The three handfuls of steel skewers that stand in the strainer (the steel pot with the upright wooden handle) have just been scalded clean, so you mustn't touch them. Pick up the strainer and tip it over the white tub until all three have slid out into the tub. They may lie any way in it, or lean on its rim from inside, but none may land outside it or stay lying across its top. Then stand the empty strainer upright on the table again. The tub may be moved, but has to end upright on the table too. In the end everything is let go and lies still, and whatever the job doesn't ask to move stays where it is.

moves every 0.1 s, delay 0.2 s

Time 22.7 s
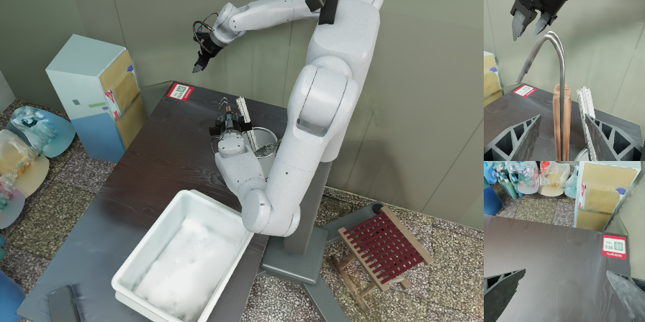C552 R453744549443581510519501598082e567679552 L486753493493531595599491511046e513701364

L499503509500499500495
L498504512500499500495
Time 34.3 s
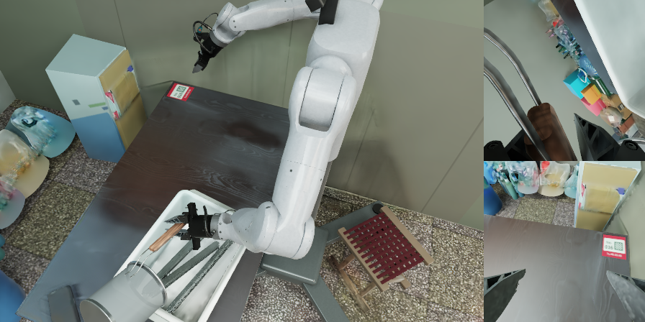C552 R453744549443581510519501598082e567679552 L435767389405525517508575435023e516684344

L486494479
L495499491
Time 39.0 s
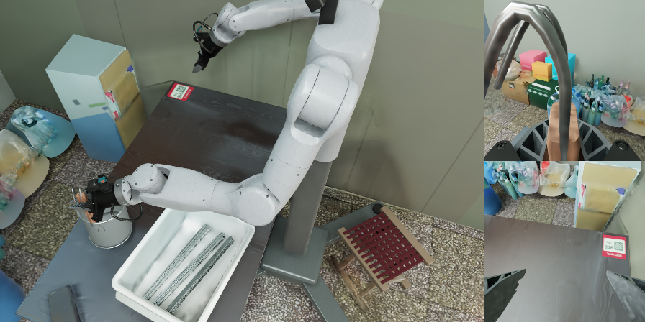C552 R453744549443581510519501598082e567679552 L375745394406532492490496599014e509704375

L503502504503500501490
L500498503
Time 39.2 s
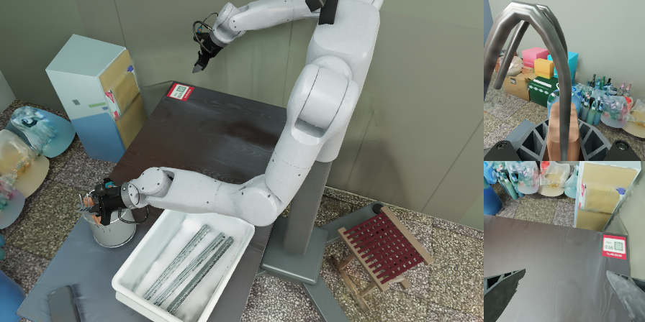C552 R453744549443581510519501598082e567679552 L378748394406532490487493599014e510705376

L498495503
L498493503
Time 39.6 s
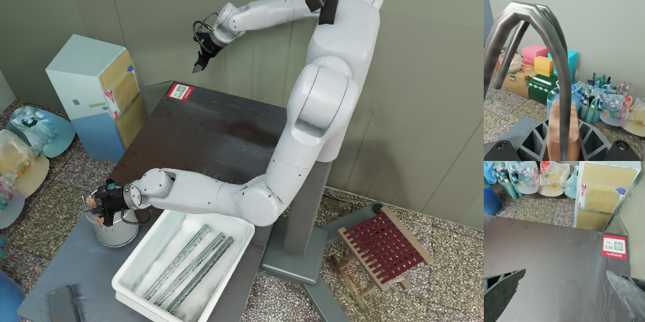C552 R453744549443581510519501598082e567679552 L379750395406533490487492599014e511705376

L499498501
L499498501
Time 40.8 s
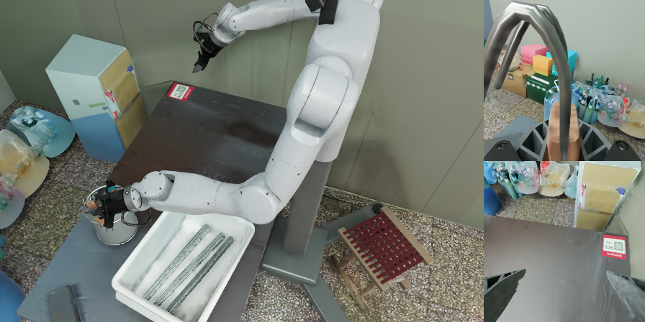C552 R453744549443581510519501598082e567679552 L378754395406532492487488598014e510706377

L501503501500500499519
L501502501500500499515
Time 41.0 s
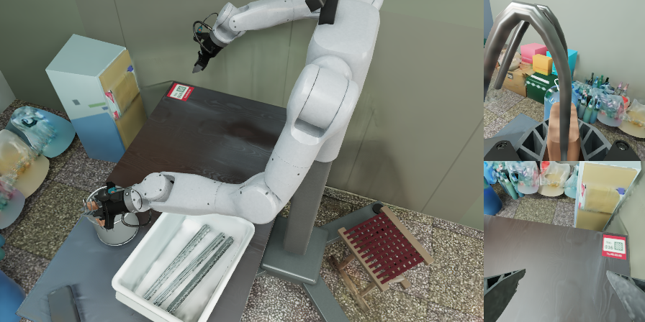C552 R453744549443581510519501598082e567679552 L378754395406533492487488598014e510706377

L502505500
L503506500
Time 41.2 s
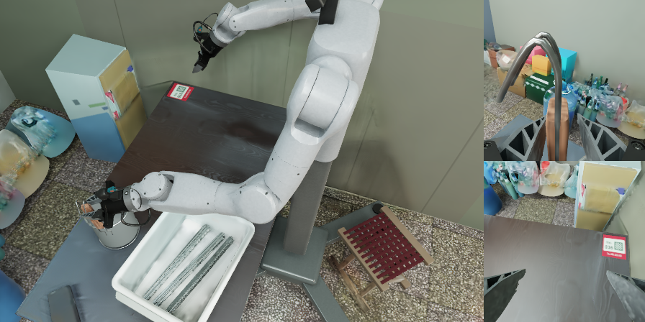C552 R453744549443581510519501598082e567679552 L378753395406532492487488598031e509705378

L502506500
L502505499
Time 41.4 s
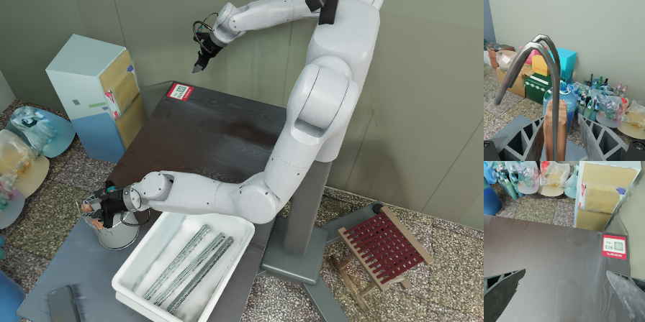C552 R453744549443581510519501598082e567679552 L378753395406532492487488598032e509705378

L508500500499500499521
L515496502499500500521
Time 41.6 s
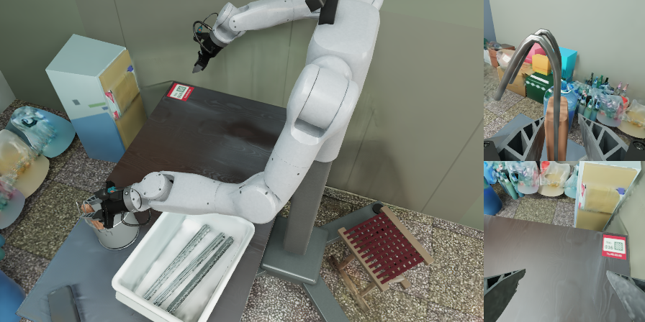C552 R453744549443581510519501598082e567679552 L378754395406533492487488598032e510706378

L530488502500500500533
L542482502500500500523
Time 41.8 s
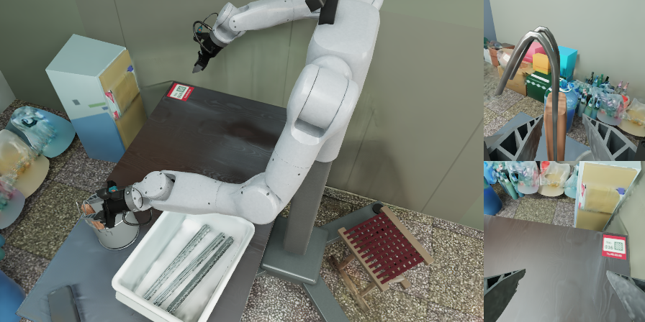C552 R453744549443581510519501598082e567679552 L379754396406533491487488598040e510706377

L549475504500500500521
L551472504500501500510
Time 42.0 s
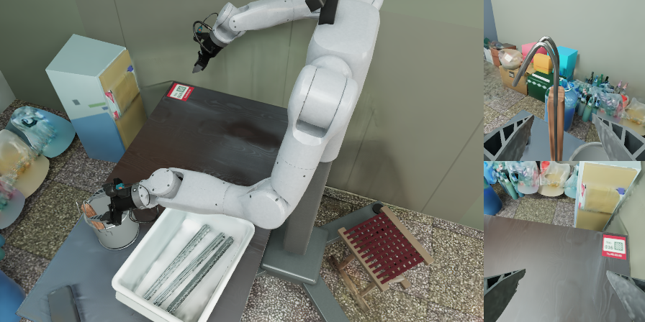C552 R453744549443581510519501598082e567679552 L384752396406533491486488598061e515707375

L541474503500501501505
L532480502
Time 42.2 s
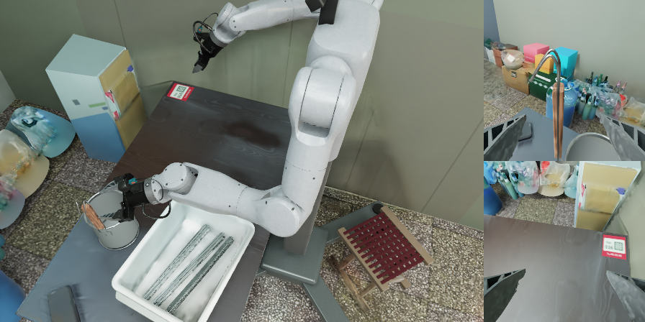C552 R453744549443581510519501598082e567679552 L396745397406533491486488598079e525707368

L517490501e510494488
L506497500e501496492
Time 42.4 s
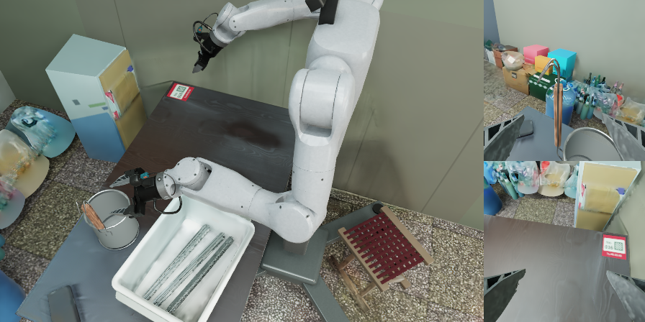C552 R453744549443581510519501598082e567679552 L404741398406533491487488598081e531706365

hold
hold
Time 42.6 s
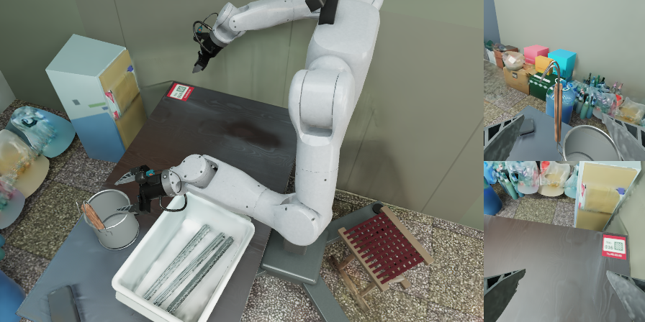C552 R453744549443581510519501598082e567679552 L406739398406533491487488598081e534705363

hold
hold
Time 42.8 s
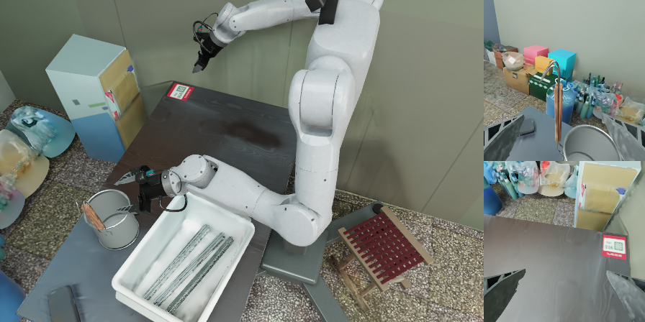C552 R453744549443581510519501598082e567679552 L406739398406533491487488598081e533705362

hold
hold
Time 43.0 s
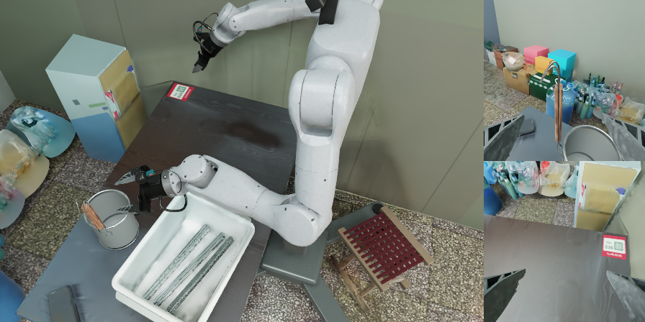C552 R453744549443581510519501598082e567679552 L406739398406533491487488598081e533705362

hold
hold
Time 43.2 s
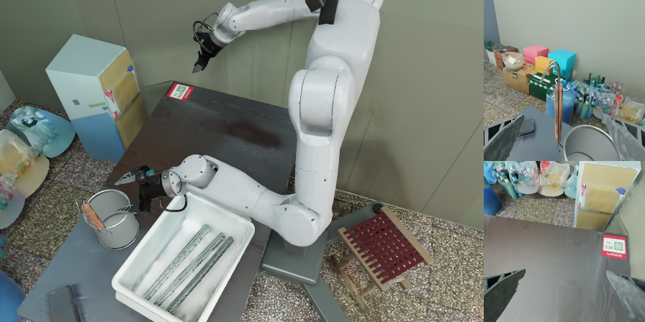C552 R453744549443581510519501598082e567679552 L406739398406533491487488598081e533705362

hold
hold
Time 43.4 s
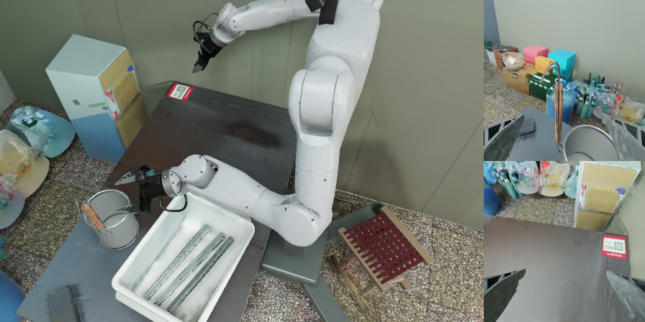C552 R453744549443581510519501598082e567679552 L407739398406533491487488598081e533705362

hold
hold
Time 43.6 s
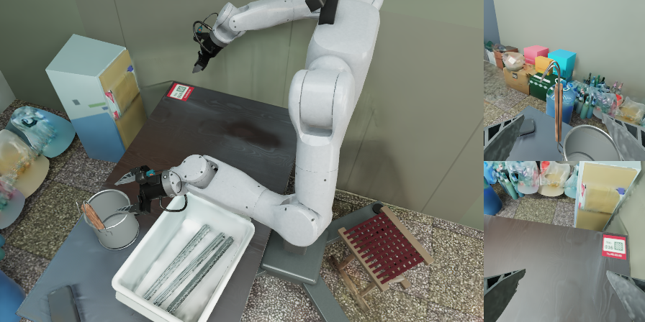C552 R453744549443581510519501598082e567679552 L407739398406533491487488598081e533705362

hold
hold
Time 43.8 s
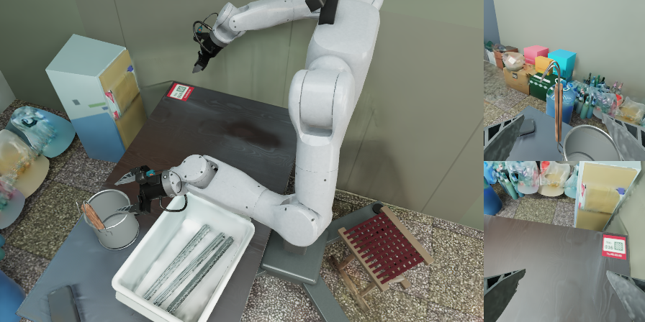C552 R453744549443581510519501598082e567679552 L407739398406533491487488598081e533705362

done
